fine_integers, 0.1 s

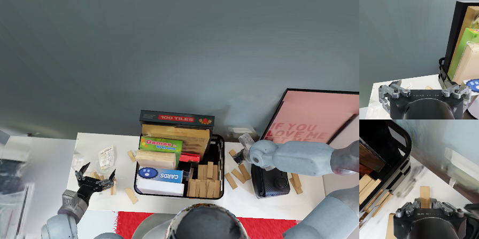R 397 -214 33, 21 15 -97, 59 -81 0, 23. L 305 339 221, 80 -21 -56, -24 -97 1, 104. Camera 73 39 1284, 37 1 -93, 1 -100 0
39723,-21398,3259,-28932,-9350,-3748,2251,30474,33933,22068,26531,-3247,14063,10360

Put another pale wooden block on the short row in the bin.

39931,-21130,8171,-29069,-8858,-3918,1132,30474,33933,22068,26531,-3248,14063,10360
